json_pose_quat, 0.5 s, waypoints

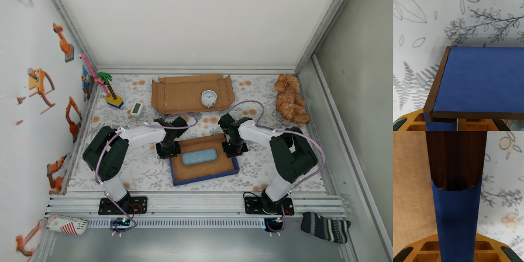R 225 -170 23, -2 -2 -100, 20 -98 2, 8. L 216 121 25, -2 3 -100, 20 -98 -3, 8. Camera -179 -1 946, 50 0 -87, 0 -100 0
{"right": {"position": [0.225, -0.170, 0.023], "rotation": [0.010, 0.995, 0.101, -0.013], "gripper": 0.008}, "left": {"position": [0.216, 0.121, 0.025], "rotation": [0.014, -0.995, -0.103, 0.007], "gripper": 0.008}}

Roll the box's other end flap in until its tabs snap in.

{"right": {"position": [0.230, -0.168, 0.028], "rotation": [0.006, 0.995, 0.101, -0.008], "gripper": 0.000}, "left": {"position": [0.216, 0.119, 0.025], "rotation": [0.010, -0.995, -0.104, 0.009], "gripper": 0.000}}
